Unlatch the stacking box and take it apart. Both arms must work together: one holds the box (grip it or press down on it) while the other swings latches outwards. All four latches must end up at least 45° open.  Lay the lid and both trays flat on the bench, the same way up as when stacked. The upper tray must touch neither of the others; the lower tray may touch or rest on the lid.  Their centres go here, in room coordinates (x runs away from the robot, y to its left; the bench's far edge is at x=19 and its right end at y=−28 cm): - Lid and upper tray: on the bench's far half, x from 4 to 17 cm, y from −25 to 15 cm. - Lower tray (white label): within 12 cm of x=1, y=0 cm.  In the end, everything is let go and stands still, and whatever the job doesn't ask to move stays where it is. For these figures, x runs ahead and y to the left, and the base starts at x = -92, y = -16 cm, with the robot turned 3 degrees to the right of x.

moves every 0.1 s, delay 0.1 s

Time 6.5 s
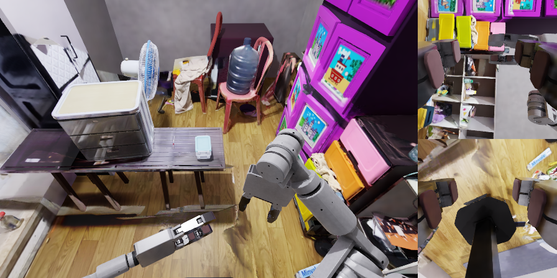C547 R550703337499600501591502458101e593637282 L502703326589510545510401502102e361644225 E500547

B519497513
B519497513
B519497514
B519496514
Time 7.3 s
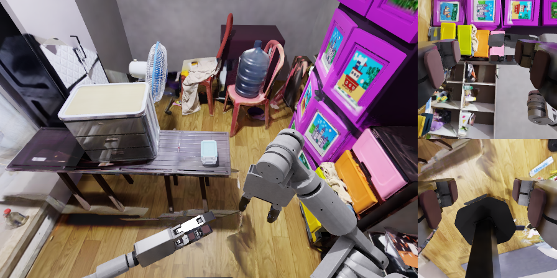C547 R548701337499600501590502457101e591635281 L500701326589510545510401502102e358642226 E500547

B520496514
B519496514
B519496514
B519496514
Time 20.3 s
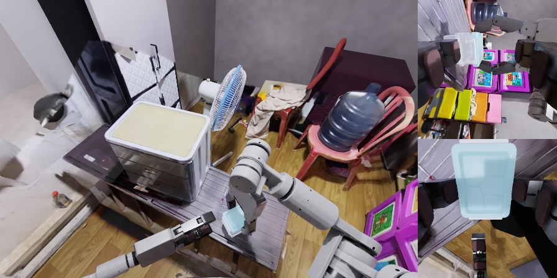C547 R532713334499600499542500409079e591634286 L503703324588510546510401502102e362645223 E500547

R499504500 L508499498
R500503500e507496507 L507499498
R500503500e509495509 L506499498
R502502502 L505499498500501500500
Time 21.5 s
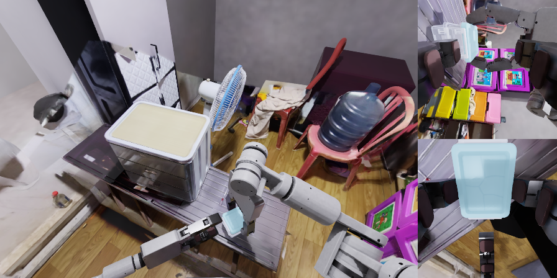C547 R532717334500600499541499409079e595632290 L509703323589510545510401503102e365646222 E500547

R499502500 L502500499
Re506497505 L502499499
R500501500e507496506 L502500500
R502501502 L503500500
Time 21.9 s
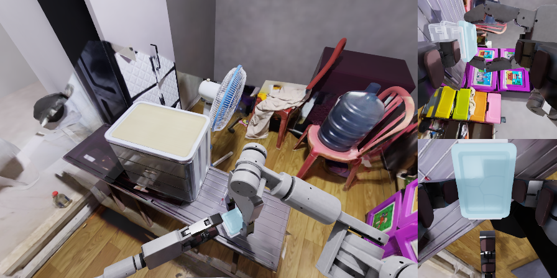C547 R532717334500600499541499409079e596631291 L510703322589510545510401503102e366647222 E500547

L502500499
R500502500
R500502500
R500502500
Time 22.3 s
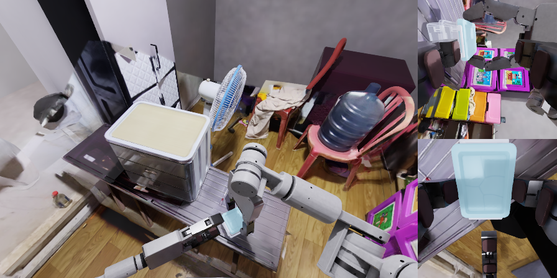C547 R532717335500600499541499409079e597631292 L510703322589510545510401503102e366647222 E500547

R500503500e506497504
R500503500e506497504
R501501501
R501501500
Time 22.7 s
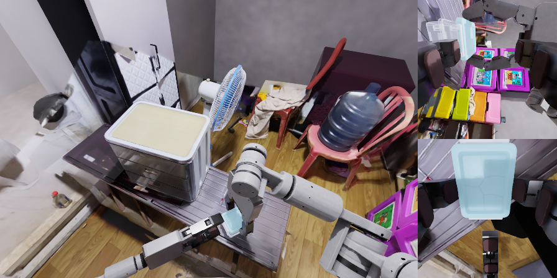C547 R531718335499600499541500409079e598630293 L510703322589510545510401503102e366647222 E500547

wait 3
L504503503499501500500
L507507507499502500500
L508508509
L508509508500501500500
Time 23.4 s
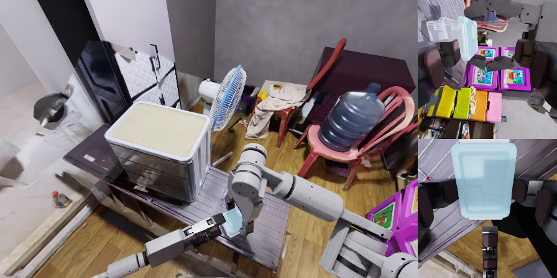C547 R531718335499600499541500409079e598630293 L512705323589511543510401503102e367647225 E500547

L507508507
L509505507
L512502507
L513501507
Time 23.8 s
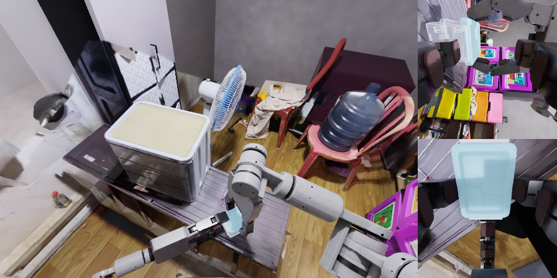C547 R531718335499600500541500409079e598630293 L516707326590510543510401503102e371649230 E500547

L508500504
L504501503
L504503502
L502506501
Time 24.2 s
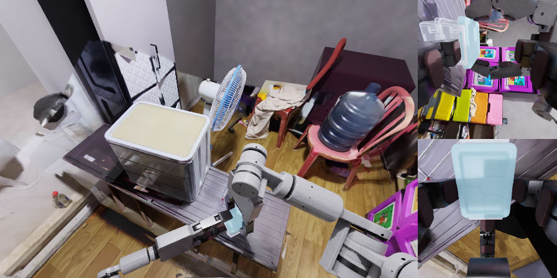C547 R532718335499600500541500409079e598630293 L519708328590510543510401503102e374650232 E500547

L501509500
L500509500
L499509500
L497506499
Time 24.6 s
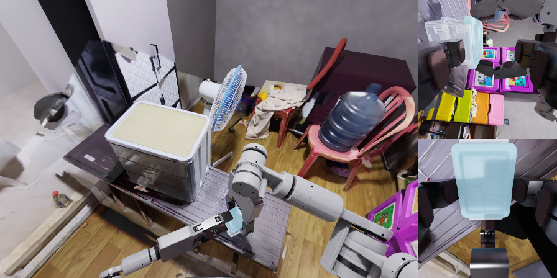C547 R532718335500600500541500409079e598630293 L520711328590510543510400502099e376651233 E500547

L494503498
L492504497
L491505497
L492507497
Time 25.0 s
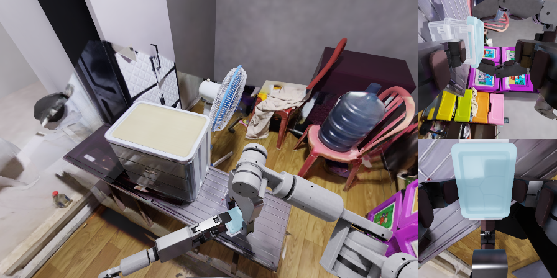C547 R532718335500600500541500409079e598630293 L518711327590509543509400502099e376650233 E500547

L494508497
L495509498
L496509499
L496500499
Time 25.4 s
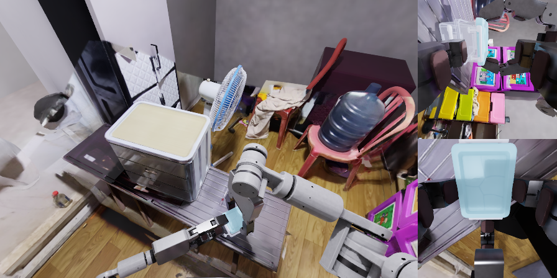C547 R532718335500600500541500409079e598630293 L515715326590510543510401502100e375650232 E500547

L497489499
L497486499
L497487498
L497487498
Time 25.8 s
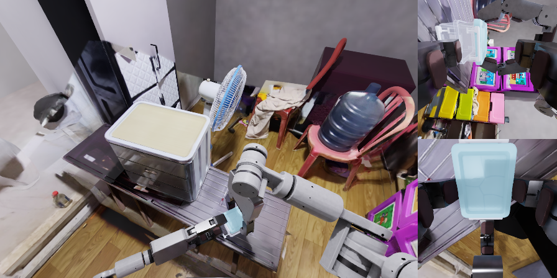C547 R532718335500600500541500409079e598630293 L514712326590510543510401503102e372649231 E500547

L497487499
L497488499
L498494499
hold
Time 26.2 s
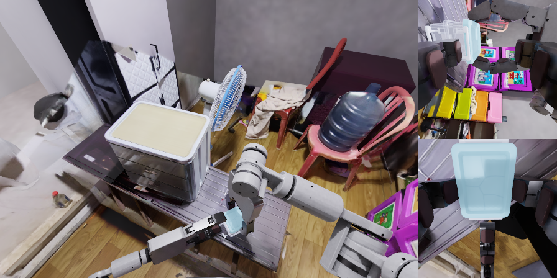C547 R532718335500600500541500409079e598630293 L513706325590510543510401503102e369648229 E500547

hold
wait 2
L502494501
L503488502
L503486503501500500500
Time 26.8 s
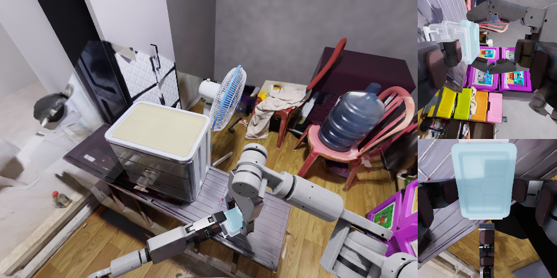C547 R532718335500600500541500409079e598630293 L513705326590511543510401503102e368648228 E500547

L504487502
L504487502500499500500
L502491501
Re505497504 L506497503
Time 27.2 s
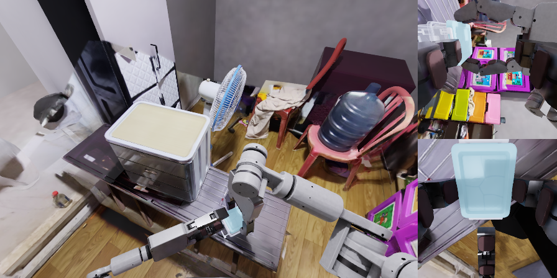C547 R532718335500600500541500409079e598630293 L515699327589510544510401502102e367648227 E500547

Re505496505 L511499505
L512498506
L511498505
L508502504
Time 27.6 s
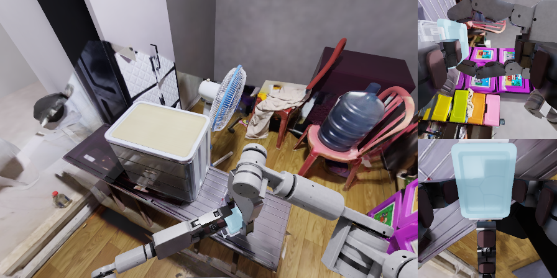C547 R532718335499600500541500409079e599629294 L518698328589510544510401502102e369648228 E500547

L505505502
L502507501
L501508500
L500508500
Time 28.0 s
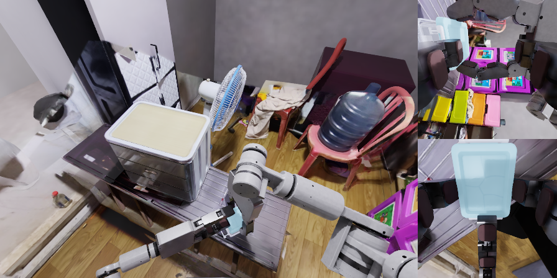C547 R532718335499600500541500409079e599629294 L521700329590510543510401502102e372649230 E500547

L499508500
Re504497504 L496506499
Re504496504 L494504498
L492504497
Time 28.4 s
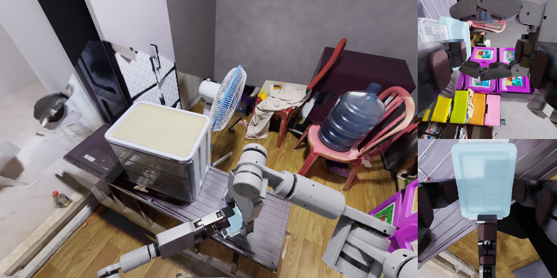C547 R532718335499600500541500409079e600628295 L521701329590509543509400502098e373650230 E500547

L491505496
L492507496
L493509497
L495507498
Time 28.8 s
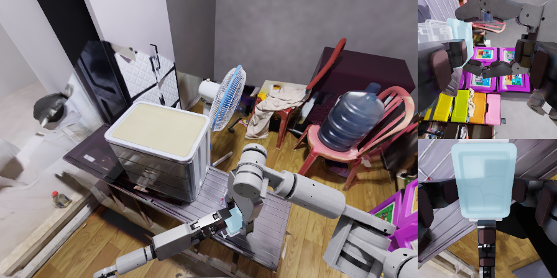C547 R531718335499600500541500409079e600628295 L517703328590509543509400501096e371649229 E500547

L496506498
L496507498500500501505
L495504498500500501505
R500500500 L494500497500500500506
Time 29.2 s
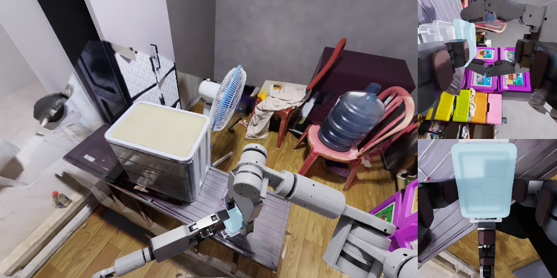C547 R532718335499600500541500409079e600628295 L516705327590509543510400501094e371649229 E500547

L494498497500500500505
R500499500 L495497498
L496497499
Re505498502 L496498498
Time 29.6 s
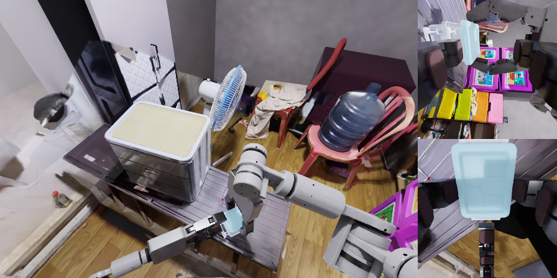C547 R532718335499600500541500409079e600628295 L513706326589511543511401502100e369648228 E500547

R500500500501500500490e505498502 L497498498
L497498499
R500499500 L497498499
L497499499
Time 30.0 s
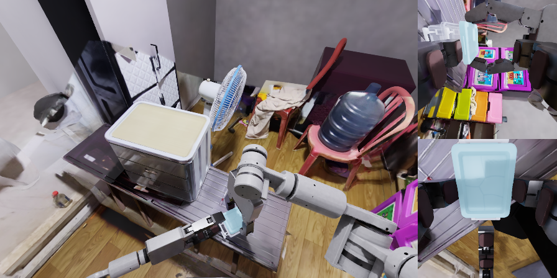C547 R532718335499600500541500409079e601627296 L512705325589510544510401502100e367648227 E500547

L498499499
L498499499
L498499499
L498499499
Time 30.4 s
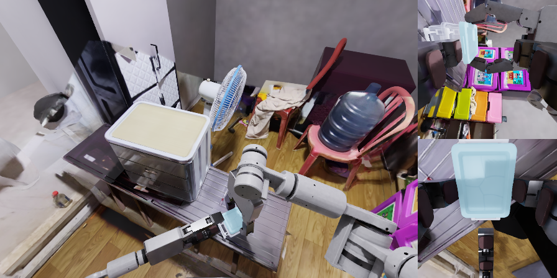C547 R532718335500600500541500409079e601627296 L511704325589510544510401502101e366647226 E500547

L498499499
L498499499
R500499500 L498499499
L498498500
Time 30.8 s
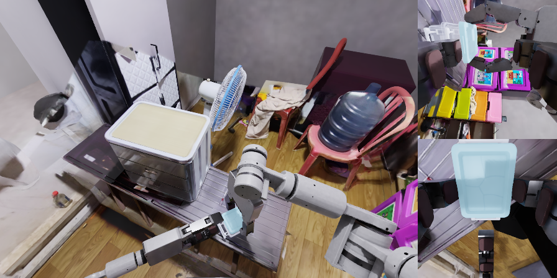C547 R532718335500600500541500409079e601627296 L510704324589510544510401502101e365647226 E500547

L498499500
L498499499
L498499499
hold
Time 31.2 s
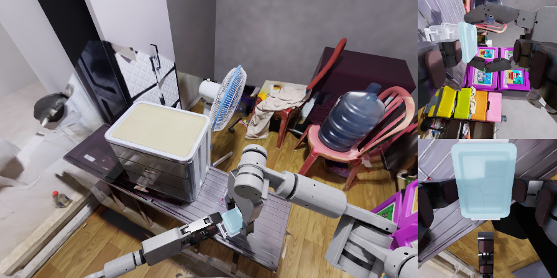C547 R532718335500600500541500409079e601627296 L509703324589510544510401502101e365646225 E500547

hold
hold
hold
hold
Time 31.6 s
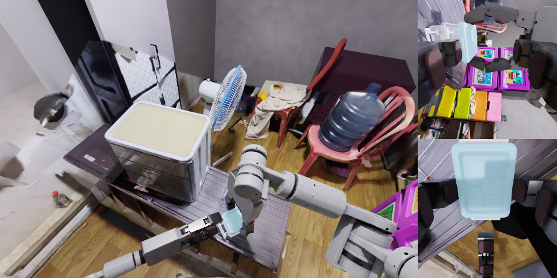C547 R532718335500600500541500409079e601627296 L509703324589510544510401502101e364646225 E500547

hold
hold
hold
hold
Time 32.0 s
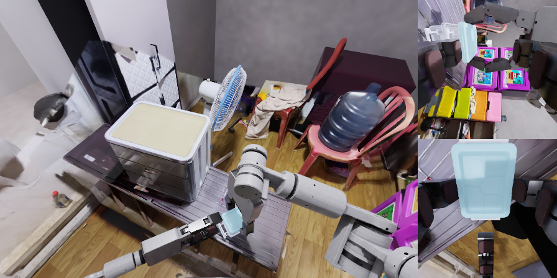C547 R532718335500600500541500409079e601627296 L509703324589510544510401502101e364646225 E500547

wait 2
R500500500501501500490e502501498
R500500500501502500490e502501498
R500500501500503501490e502501499
R500500500500506500490e501501499
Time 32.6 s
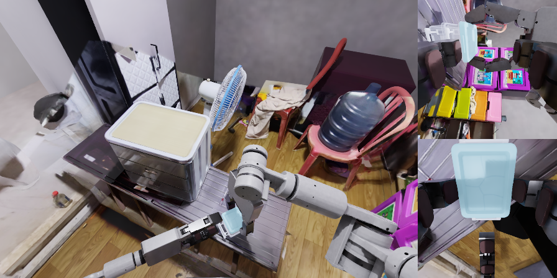C547 R532717335500600501540501408079e601627296 L509703324589510544510401502101e364646225 E500547

R501500500500508500490e500500500
R500500500500509500490e501500500
R500500500501511500490e501500500
R500500500501513500490e501501499
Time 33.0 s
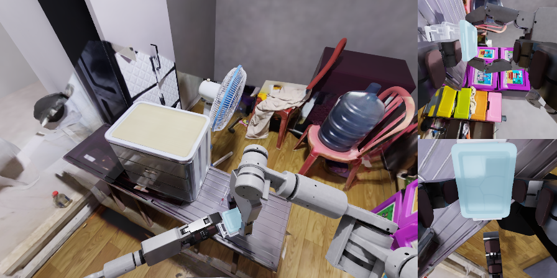C547 R532717335499600501530501405079e601627296 L509703324589510544510401502101e364646225 E500547

R500500500500514500490e500501499
R500500500500515500490e500500500
R500500500500517500490e501500500
R500500500500518500490e501501499
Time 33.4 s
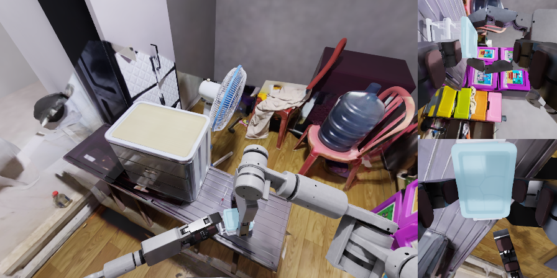C547 R532717335499600501506501400079e602627296 L509703324589510544510401502101e364646225 E500547

R500500500501519500490e501501499
R500500500501520500490e501501499
R500500500500521500490e501500500
R500500500500522500490e500500500
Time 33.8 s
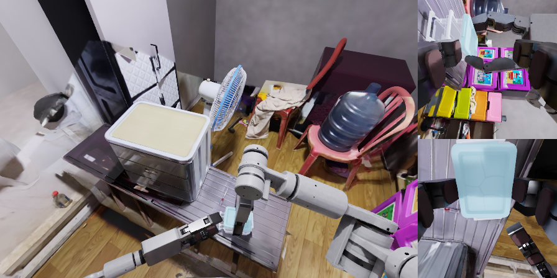C547 R532717335499600501476501403079e602627296 L509703324589510544510401502101e364646225 E500547

R500500500500522500490e501501499
R500501500500523500490e501501499
R500500500501523500490e501501499
R500500500501524500490e502501499
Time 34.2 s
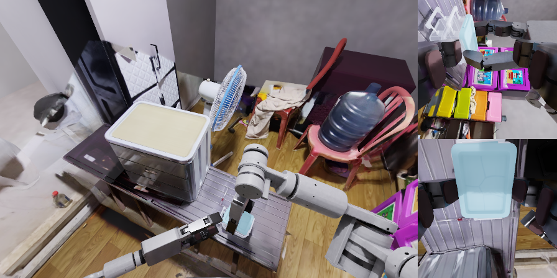C547 R532717335499600501444500417079e601627296 L509703324589510544510401502101e364646225 E500547

R500500500500525500490e501500500
R500500500500524500490e501500500
R500500500500524500490e501501499
R501500500500525500490e501501499
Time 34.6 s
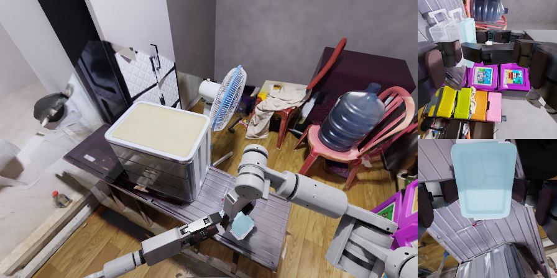C547 R532717335499600501417500444079e601627296 L509703324589510544510401502101e364646225 E500547

R500500499501526500490e501501499
R500500499501525500490e501501499
R500500500500524500490e500500500
R500500500500525500490e500500500
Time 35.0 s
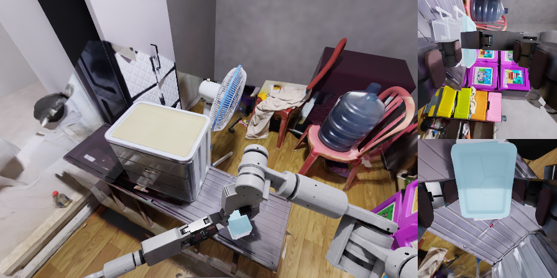C547 R532717335499600501402500480079e602627296 L509703324589510544510401502101e364646225 E500547

R500500500500525500490e500500500
R500500500500524500490e500500500
R500500500501523500490e501500499
R500500500501523500490e501501499
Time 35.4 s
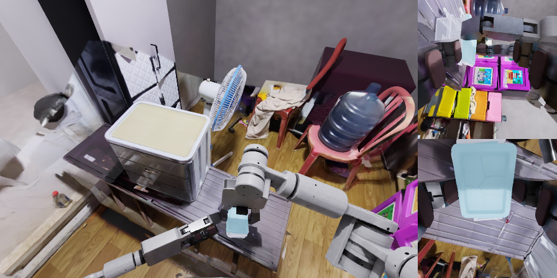C547 R532717335499600501402499518079e602627296 L509703324589510544510401502101e364646225 E500547

R500501500500523500490e500500500
R499501500500522500490e500500500
R500500500500520500490e500500500
R500500500500519500490e500500499
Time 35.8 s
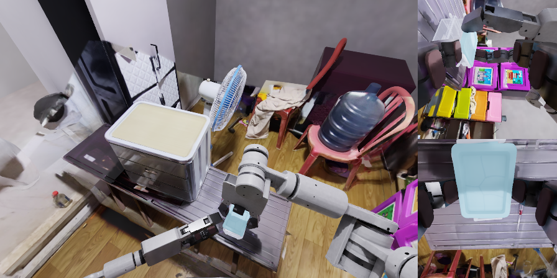C547 R532717335500600501413499550079e602627296 L509703324589510544510401502101e364646225 E500547

R500500500500519500490e500501499
R500500500500519500490e501500499
R500500500501517500490e501500500
R500500500501515500490e501500499
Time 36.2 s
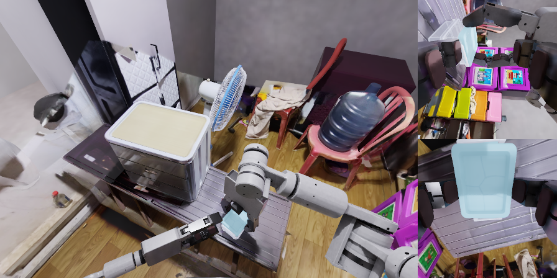C547 R532717336500600501431499572079e602627296 L509703324589510544510401502101e364646225 E500547

R501500499500515500490e500500500
R500500499500513500490e499500500
R500500500500511500490e499500500
R500500500500510500490e499500500
